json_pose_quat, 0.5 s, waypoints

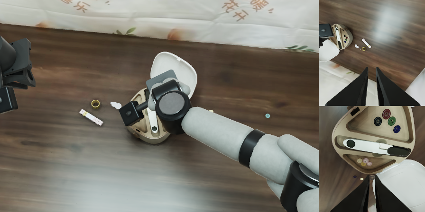R 510 49 73, 24 -10 -97, 84 51 15, 9. L 449 334 232, 1 -29 -96, -28 92 -28, 14. Camera 21 21 1118, 42 5 -91, 12 -99 0
{"right": {"position": [0.510, 0.049, 0.073], "rotation": [0.129, 0.493, 0.860, 0.015], "gripper": 0.009}, "left": {"position": [0.449, 0.334, 0.232], "rotation": [0.016, 0.139, -0.979, 0.147], "gripper": 0.014}}

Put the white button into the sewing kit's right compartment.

{"right": {"position": [0.507, 0.070, 0.067], "rotation": [0.141, 0.492, 0.859, 0.010], "gripper": 0.006}, "left": {"gripper": 0.015}}
